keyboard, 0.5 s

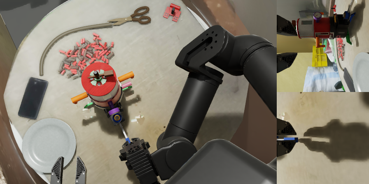R -28 955 36, -12 96 26, -90 1 -44, 12. L -181 792 -12, -1 15 99, -100 -3 -1, 40. Camera 1005, 0 98 22, 100 0 0

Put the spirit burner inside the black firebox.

R> a5 f1 w10 x12
